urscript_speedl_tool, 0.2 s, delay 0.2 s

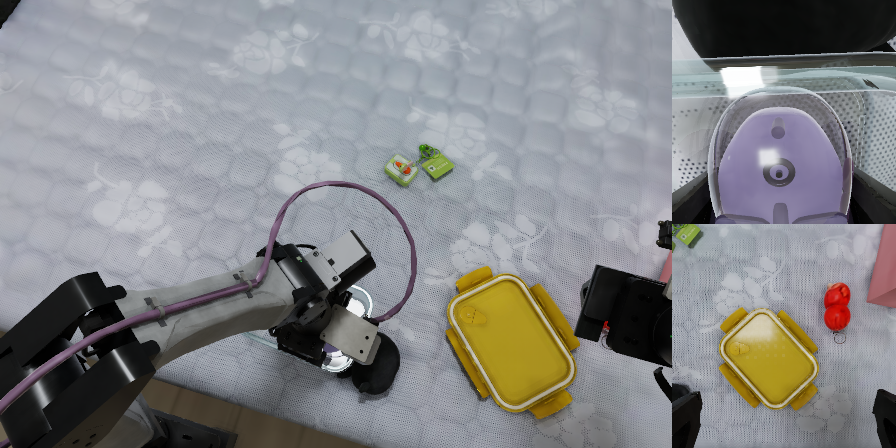R 300 501 120, 14 87 47, 96 0 -28, 90. L -20 782 146, 15 99 -8, -40 -1 -92, 61. Camera 806, 0 92 38, 100 0 0

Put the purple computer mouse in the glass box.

speedl(in_tool([0.000, 0.000, 0.000, 0.00, 0.00, 0.00]), a=5) # right
rq_move(0) # right
speedl(in_tool([0.000, -0.004, 0.002, -0.01, -0.01, 0.00]), a=5) # left
rq_move(38) # left
